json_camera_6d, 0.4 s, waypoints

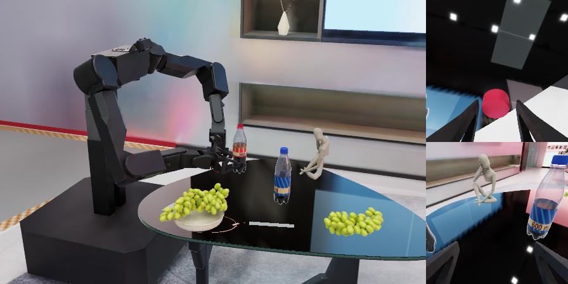R 85 76 1960, 94 5 33, 30 33 -89, 89. L 19 119 2233, -1 93 36, -100 -5 8, 44. Camera 893, 0 -94 -34
{"right": {"position": [0.085, 0.076, 1.960], "rotation": [0.158, -0.941, -0.299, 0.297, 0.334, -0.895], "gripper": 0.089}, "left": {"position": [0.019, 0.119, 2.233], "rotation": [-0.093, 0.362, -0.928, -0.996, -0.048, 0.081], "gripper": 0.044}}

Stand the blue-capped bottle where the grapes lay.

{"right": {"position": [0.173, 0.098, 1.879], "rotation": [0.176, -0.928, -0.329, 0.030, 0.339, -0.940], "gripper": 0.090}, "left": {"position": [0.018, -0.029, 2.175], "rotation": [-0.087, 0.349, -0.933, -0.996, -0.034, 0.080], "gripper": 0.046}}
